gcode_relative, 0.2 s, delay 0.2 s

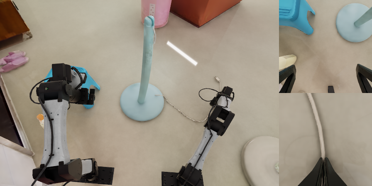R 526 -549 14, 32 -24 -92, -63 -78 -1, 4. L 277 272 434, 47 -1 -88, 0 -100 1, 98. Camera -101 -10 1056, 56 3 -83, 7 -100 1

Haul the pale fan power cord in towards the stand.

T1 G91 G1 X-18.5 Y19.6 Z34.3 A-0.3 B-0.6 C3.9 S0.0
